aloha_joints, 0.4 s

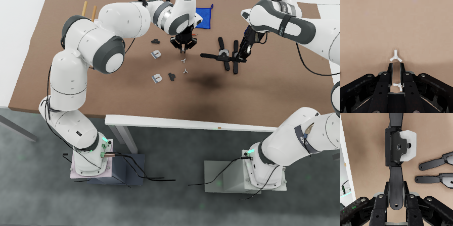R joints 49 -18 -33 -135 9 111 -65, 376 -250 160, -26 23 -94, 95 -13 -30, 24. L joints -43 27 -3 -101 -1 127 -39, 497 1 26, -4 -2 -100, -2 -100 2, 16. Camera -299 25 1114, 37 2 -93, 7 -100 1
[-0.755, 0.464, -0.054, -1.770, -0.013, 2.224, -0.673, 0.18, 0.849, -0.317, -0.571, -2.362, 0.150, 1.929, -1.131, 0.27]

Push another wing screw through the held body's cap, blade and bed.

[-0.778, 0.470, -0.034, -1.783, 0.031, 2.268, -0.715, 0.18, 0.874, -0.111, -0.639, -2.174, 0.251, 1.754, -1.289, 0.00]
